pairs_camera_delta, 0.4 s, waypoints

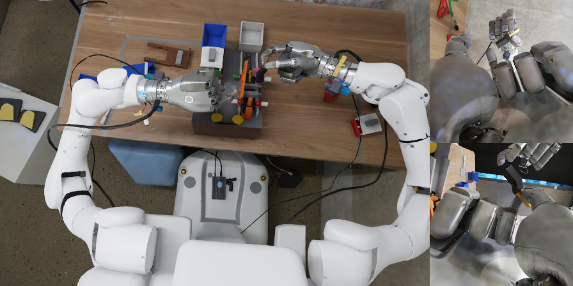R 125 -201 659, -92 37 -15, 34 52 -78, 3, tips -54 -154 231, -53 -164 231, -29 -143 139, -8 -144 134, 11 -149 126. L 33 -148 696, 65 -52 56, 71 13 -70, 29, tips -65 147 220, -63 186 222, -33 153 124, -12 156 120, 8 161 112. Camera 1037, 0 -20 -98

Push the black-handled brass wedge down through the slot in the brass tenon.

R: position x=-24 y=-3 z=+22 rotation rx=-22.2 ry=-18.2 rz=-5.6 grip=-3 index index_x=+0 index_y=+0 index_z=+0 little little_x=+0 little_y=+0 little_z=+0 | L: rotation rx=+0.0 ry=-0.1 rz=-0.1 grip=+3 index index_x=+0 index_y=+0 index_z=+0 ring ring_x=+0 ring_y=+0 ring_z=+0
